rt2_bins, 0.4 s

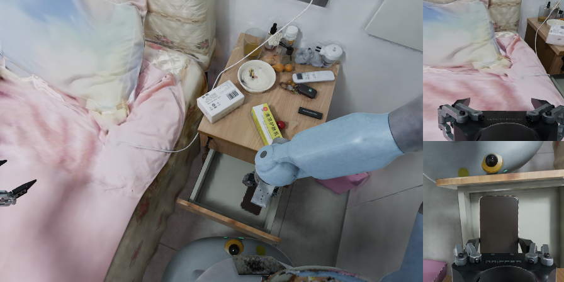R 313 -68 -79, 2 -1 -100, 39 92 0, 69. L 299 572 138, 70 -40 -59, -48 -88 2, 104. Camera 122 79 807, 38 1 -93, 3 -100 0

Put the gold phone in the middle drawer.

0 132 138 91 131 133 135 185 128 128 128 128 128 128 0
